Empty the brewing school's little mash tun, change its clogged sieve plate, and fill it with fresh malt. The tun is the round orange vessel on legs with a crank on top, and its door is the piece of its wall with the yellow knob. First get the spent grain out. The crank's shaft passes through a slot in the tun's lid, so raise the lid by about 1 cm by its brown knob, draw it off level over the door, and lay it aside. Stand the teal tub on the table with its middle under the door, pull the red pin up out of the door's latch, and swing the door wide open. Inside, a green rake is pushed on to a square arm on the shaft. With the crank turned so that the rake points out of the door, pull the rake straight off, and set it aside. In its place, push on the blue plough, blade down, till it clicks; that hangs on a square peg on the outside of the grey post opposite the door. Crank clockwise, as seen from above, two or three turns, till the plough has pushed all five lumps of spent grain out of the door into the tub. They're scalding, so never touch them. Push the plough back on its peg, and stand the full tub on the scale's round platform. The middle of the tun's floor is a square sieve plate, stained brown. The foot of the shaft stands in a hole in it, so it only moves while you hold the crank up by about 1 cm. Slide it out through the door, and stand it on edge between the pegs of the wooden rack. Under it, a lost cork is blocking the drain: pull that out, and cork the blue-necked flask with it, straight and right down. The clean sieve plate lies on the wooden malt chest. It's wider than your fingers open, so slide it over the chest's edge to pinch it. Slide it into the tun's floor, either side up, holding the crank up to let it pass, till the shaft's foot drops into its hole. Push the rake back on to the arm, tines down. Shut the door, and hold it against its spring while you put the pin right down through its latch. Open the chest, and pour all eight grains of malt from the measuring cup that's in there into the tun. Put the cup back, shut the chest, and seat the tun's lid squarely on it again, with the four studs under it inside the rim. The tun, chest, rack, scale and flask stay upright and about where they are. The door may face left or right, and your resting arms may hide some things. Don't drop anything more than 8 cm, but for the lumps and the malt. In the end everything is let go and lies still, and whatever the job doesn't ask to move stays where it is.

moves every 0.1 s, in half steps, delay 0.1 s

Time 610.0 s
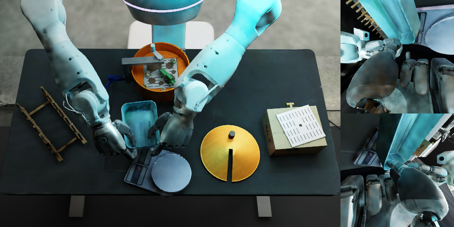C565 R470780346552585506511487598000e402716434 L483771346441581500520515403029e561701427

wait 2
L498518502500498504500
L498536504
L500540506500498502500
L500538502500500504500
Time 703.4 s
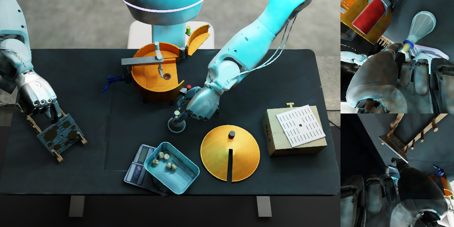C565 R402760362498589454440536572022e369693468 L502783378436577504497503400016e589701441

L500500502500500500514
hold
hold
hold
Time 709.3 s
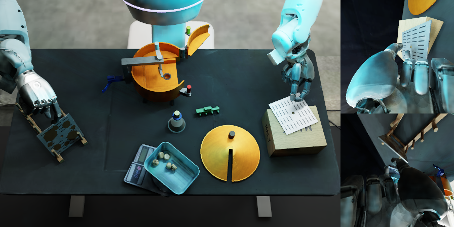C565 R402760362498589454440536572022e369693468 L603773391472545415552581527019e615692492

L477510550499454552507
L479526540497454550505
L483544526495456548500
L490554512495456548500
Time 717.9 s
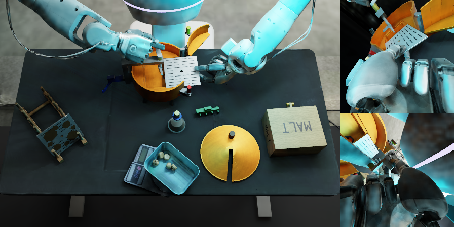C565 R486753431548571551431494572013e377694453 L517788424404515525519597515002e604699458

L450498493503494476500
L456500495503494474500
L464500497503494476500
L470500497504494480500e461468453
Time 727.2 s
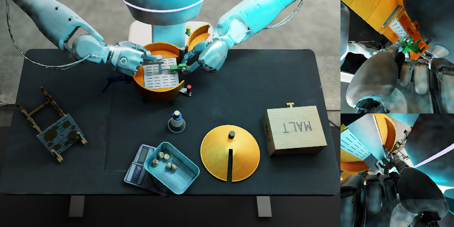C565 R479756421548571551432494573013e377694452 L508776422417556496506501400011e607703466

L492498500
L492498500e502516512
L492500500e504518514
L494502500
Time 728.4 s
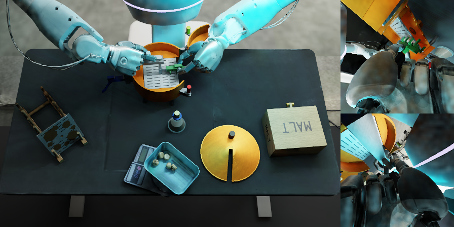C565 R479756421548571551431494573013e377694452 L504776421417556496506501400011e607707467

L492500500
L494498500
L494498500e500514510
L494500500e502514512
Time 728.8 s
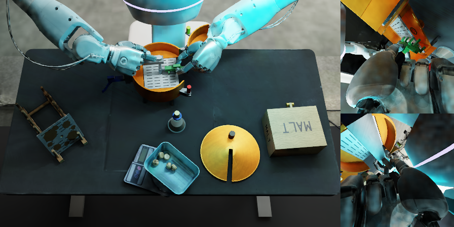C565 R479756421548571551431494573013e377694452 L503776421418556496505501400011e607708467

L496500500
L494500500
L492500500
L492500500
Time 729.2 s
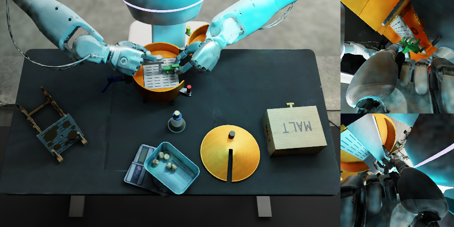C565 R479756421548571551431494573013e377694452 L502776421417556496506501400011e607710468

L492500498
L492498498e500512508
L496498500e502512510
hold
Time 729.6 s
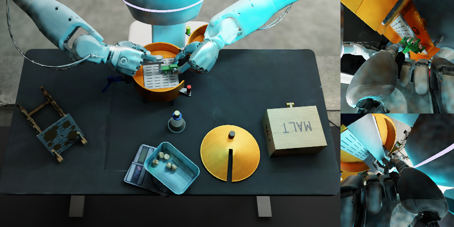C565 R479756421548571551431494573013e377694452 L500776421418556496505501400011e606711468

hold
hold
L500500500498500502520
L500500500498500502520
L498500500500500500512
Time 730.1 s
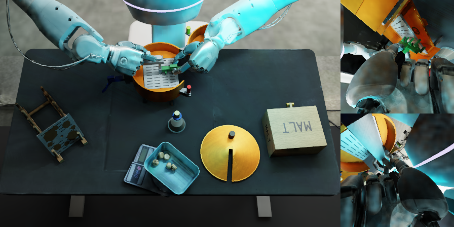C565 R479756421548571551431494572013e377694452 L500776421417556496506500400024e606712468

hold
hold
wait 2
L522478500
L542454501
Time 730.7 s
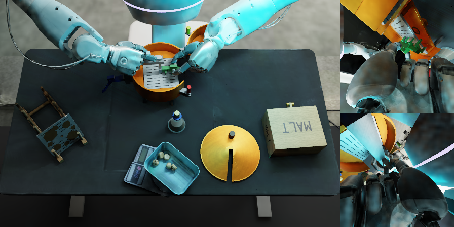C565 R479756421548571551431494572013e377694452 L502774421417556496505501400025e608709471

L551460533498506504505
L557474565494512510505
L566484591494514510507
L572488612492516510506
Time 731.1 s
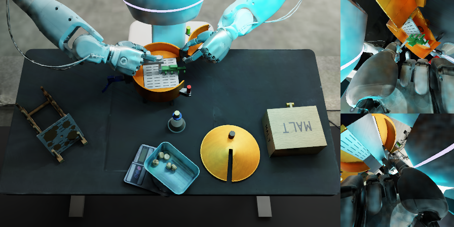C565 R479756421548571551431494572013e377694452 L514767434414551501497497400031e613699485

L567498619494512500507
L559506621496506488505
L540518597498498480500
L524530573501492476500
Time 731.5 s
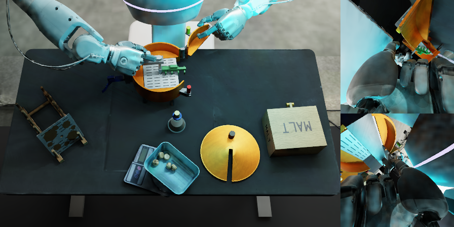C565 R479756421548571551431494572013e377694452 L526768459418557504491493401037e615689500

L509532532500494486500
L500532498
L496532490
L496528490
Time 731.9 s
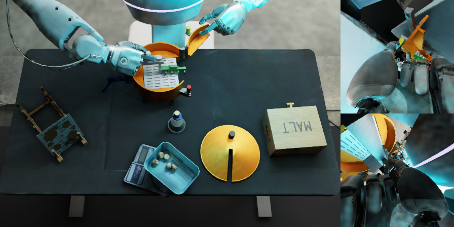C565 R479756421548571551431494572013e377694452 L527775462421561502493494400037e615689500

L498516496
L500504500
hold
hold
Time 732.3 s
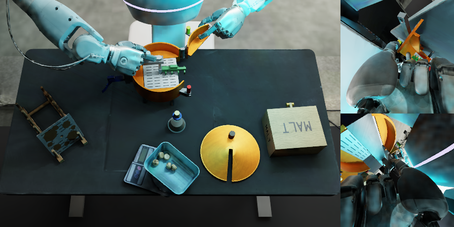C565 R479756421548571551431494572013e377694452 L526777461421561502493493400037e615691498

L520502478502508494500
L541504459502516490500
L547502439500520486500
L546500429502524484500
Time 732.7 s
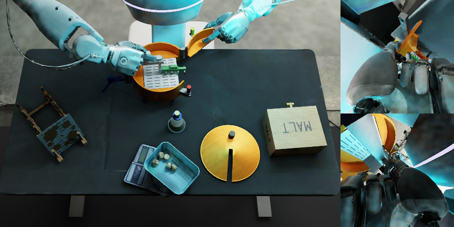C565 R479756421548571551431494572013e377694452 L533778454426567511481496402037e615690499

L536500419500526484500
L524500416500526482500
L508498414500524484500
L496498414498522486500
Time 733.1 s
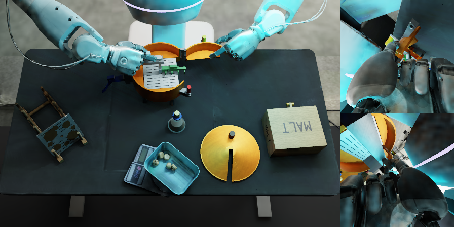C565 R479756421548571551431494572013e377694452 L538778436439575525463501407037e615693493

L486500416502496490500
L482500416504472492500
L472502421504462494500
L462502425506456496500
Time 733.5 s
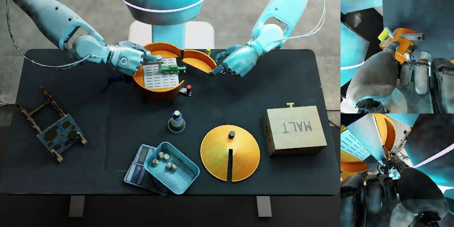C565 R479756421548571551431494572013e377694452 L534778418441579518478506403037e614698483

L447500439508456498500
L439500449506456498500
L443500467506464498500
L448500479506470500500
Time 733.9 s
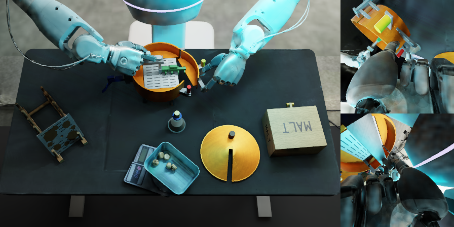C565 R479756421548571551431494572013e377694452 L524779406439579503510511401037e611702475

L472500489502484500500
L492500500
hold
hold
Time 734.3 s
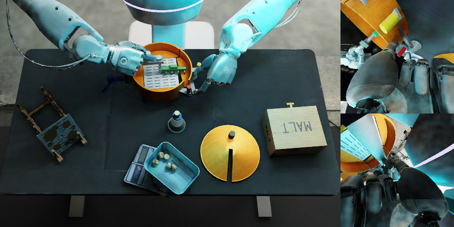C565 R479756421548571551431494572013e377694452 L520779404439579499517512402037e610703473

R500500500500500500522 L524486499
R500500500500500500522 L548472495
R496486496500500500511 L526474489496516498500
R490470490 L496480486492530492500
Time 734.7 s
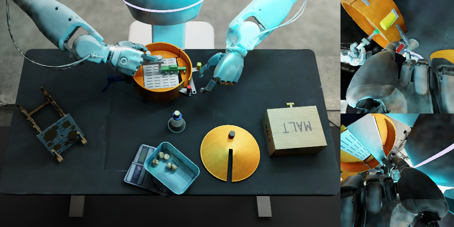C565 R479755421548571551431494572029e377694453 L525775404440580502511511401037e611701474

R490464488 L482478482490544486495
R490464490 L476476479488556484495
R512478506490490506500 L474478479486560484495
R534492523480480512500 L472480483486560482500
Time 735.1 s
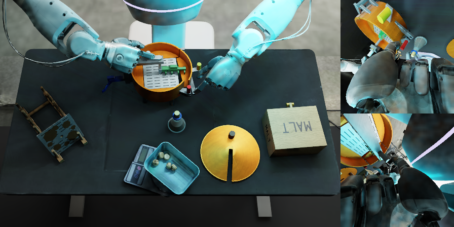C565 R478749420545574550429495570030e378691452 L520770400453587516472503404033e609700467

R553510527468466517500 L472486489490556482500
R567524525458456521500 L472492493492554484500
R574534520456454519500 L480496496494540490500
R572540512454454519500 L486498498496526492500
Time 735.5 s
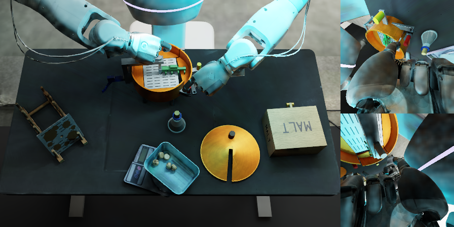C565 R492753425519591536411501546030e389687440 L514768399472593525439502421032e604699457

R570544508452454519505 L494500500498512496500
R570546506452454517505
R564546503454456515500
R558544501458458515500
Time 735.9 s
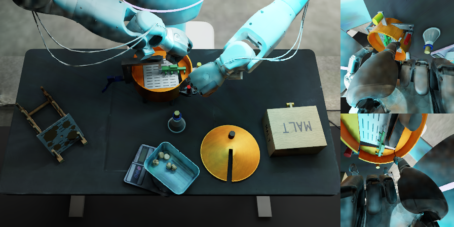C565 R506763425499600502401499513034e408683427 L513768399475593526434503425032e602699454

R542536501468468511500
R528528503478478508500
R514514500490490504500
R504502500
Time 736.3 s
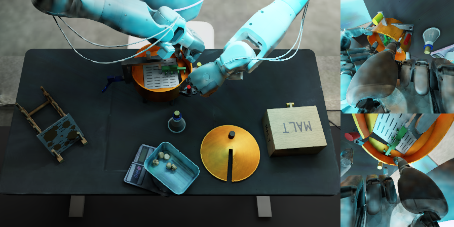C565 R513769425494599485400493496034e421682423 L514768399475593526434503425032e602699454

hold
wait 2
R500508500 L498518500
R498518500498498500500 L496538502498502498500
R498528500 L496542506
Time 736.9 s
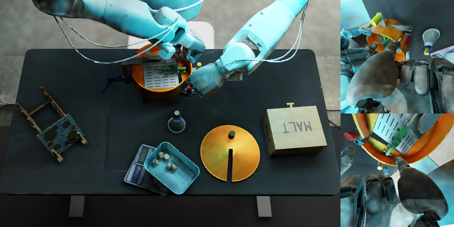C565 R512771425493598484400493496034e422682423 L513772399475594525434503425032e601700454

R500534500 L496538506
R502520500 L498520502500500500469
R502504500 L500504500500500500469
L500500500500500500491
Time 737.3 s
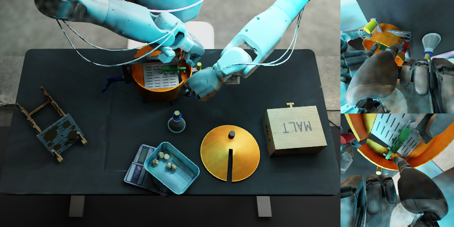C565 R512775425493598484400493495034e423685422 L513777400475594525434503425011e600702453

L500500500500500500491
L500500500500500500491
hold
R500500500 L500486500
L500472500
R490500500502508498500 L500470500
R482500498502516498500 L500472500
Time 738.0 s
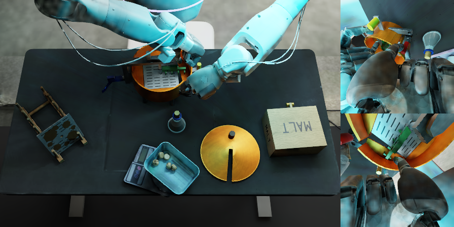C565 R512775425494599484400494497034e422685422 L513773400475594525434503425011e601701454

R478502496500518502500 L500484500
R476502497500516502500 L500496500
R482502498500510502500 L498498500
R490504498
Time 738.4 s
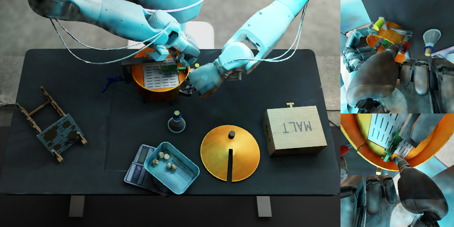C565 R509774425494599485400495508035e418685423 L513771400476594525434503425011e601700454

R494504498
R494504498
R494504498
R494502498
R494502498
R494504498
R494504498 L500504500
R494502498 L500506500
R494502498 L502508500
R494502498 L502508500
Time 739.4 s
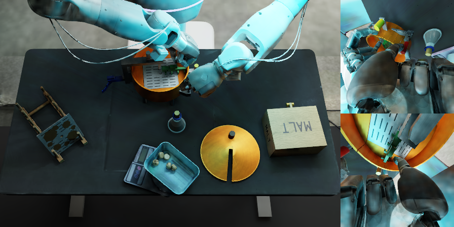C565 R509775425494599485400495508035e418685423 L513771400475594525434503425011e601700454

R494502498 L502508500
R494502498 L502508498
R494502498 L502506498
R494504498 L500506500
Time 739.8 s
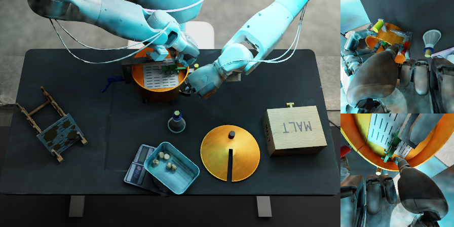C565 R509775425494599485400495508035e418685423 L513773400475594525434503425011e601700454

R494504498 L500508500
R494502498 L502508500
R494502498 L502508500
R494502498 L502508500
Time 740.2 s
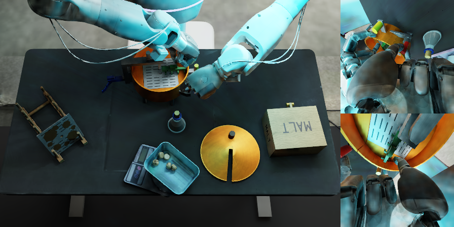C565 R509775425494599485400495508035e418685423 L513774400475594525434503425011e601701453

R494502498 L500508500
R494502498 L500506500
R494502498 L502506500
R494502498 L502508500
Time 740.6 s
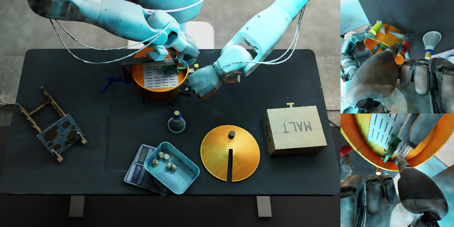C565 R509775425494599485400495508035e418685423 L513775400475594525434503425011e601701453

R494502498 L502508500
R494502498 L500508500
R494502498 L500508500
R494502498 L502508500
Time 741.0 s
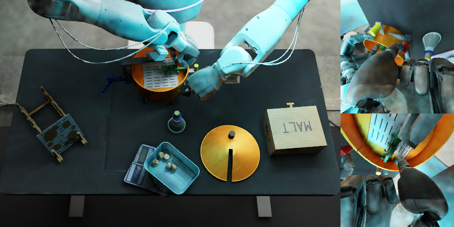C565 R509775425494599485400495508035e418685423 L513777400475594525434503425011e600702453

R494502498 L502506500
R494502498
R494502498
R494502498
R494502498
R494502498
R494502498
R494502498
R494502498
R498502500 L500500500500498500519
R502502500 L500500500500498500519
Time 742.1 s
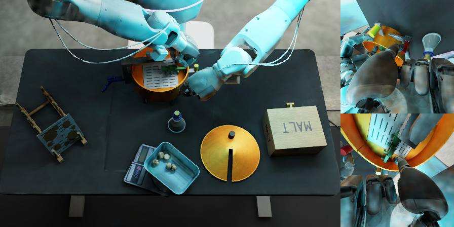C565 R509775425493599485400495508035e418685423 L513777400475594525434503425012e600702453

L500482498500500500513
L502464496
R500476500 L502456496
R500450500 L502456496
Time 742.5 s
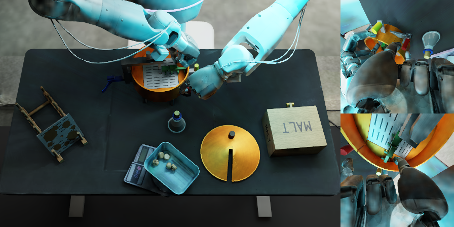C565 R509773425493599485401494509035e417684424 L513771400476594525434503425026e602700455

R487430474504512500500 L530476495492490500505
R475418451510526498500 L558496495484482498505
R453424439512536496500 L590510494476474495508
R433434433514540494500 L612518492470466495507
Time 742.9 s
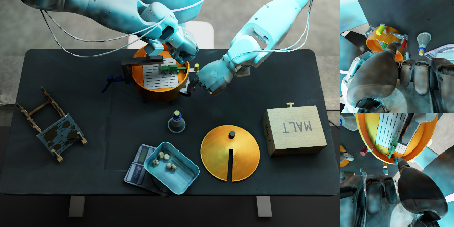C565 R503757416492599493403494525035e408679429 L525769398475596511444495418033e607697465

R413460436514540490500 L622524493470464493509
R399484442514540488500 L624526493470464493507
R391498454514540486500 L622526493470464495509
R389506460512540484500 L622526495470464493507
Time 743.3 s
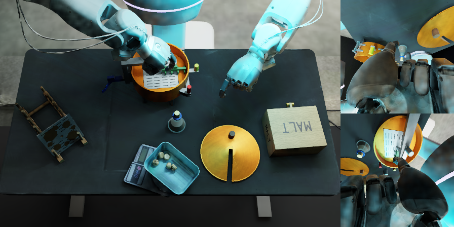C565 R482752403500600505415497553035e390680440 L552775396480596481467476409044e614695482

R387512464510540484500 L624528495470464493509
R385516468510540486500 L624528495472466495507
R391516472510538486500 L622528493472468493508
R398514476510536486500 L622528491472468493506
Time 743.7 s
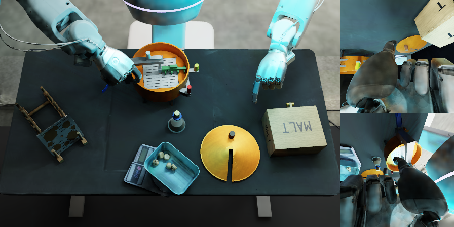C565 R457755396513599510435501576035e375686456 L580781394494590456489456411055e615694489

R424512482506526490500 L614530488476470495500
R450508487504518492500 L606532488478472496500
R476504495502510496500 L576524488482478498500
R496500500 L548518487488486498500
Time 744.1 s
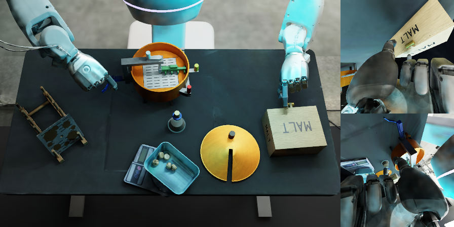C565 R445757393521597512447501585035e371689464 L603787391507581442505442419057e614697486

R500500500 L524510493494494500500
L504502498
hold
hold
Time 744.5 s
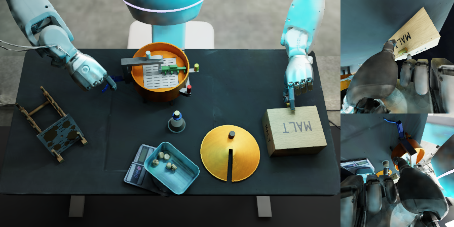C565 R445757393521597511447501585035e370689465 L606788390509580440506440421057e614699483

L502498484
L503498470
L503498466
L505498466
L502476482504496500496
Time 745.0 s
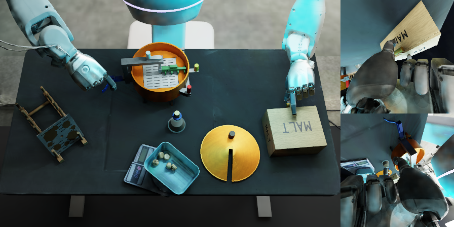C565 R445757393521597511447501585035e370689465 L607788384509580440506440420057e614699483

L498454498508494500500
L500428496516490502487
L500412488524486505488
L503408474524486505488
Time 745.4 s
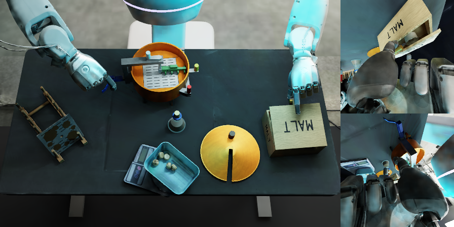C565 R445757393521597511447501585035e370689465 L606774382511587453513451414043e615694487

L503412464522488504492
L503420452520488504491
L503426442520486506494
L504436430520486506495
